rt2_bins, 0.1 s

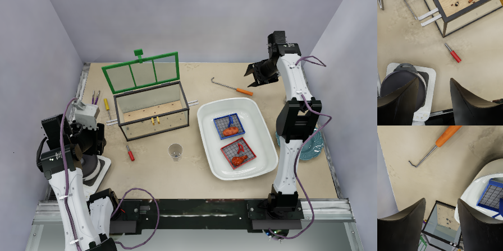R 510 -245 156, 32 14 -94, -90 -27 -35, 47. L 198 328 223, 71 -13 -70, -19 -98 -2, 45. Camera -150 22 976, 47 0 -88, -1 -100 0

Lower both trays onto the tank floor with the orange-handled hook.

0 133 124 120 133 132 108 119 128 128 128 128 128 128 124
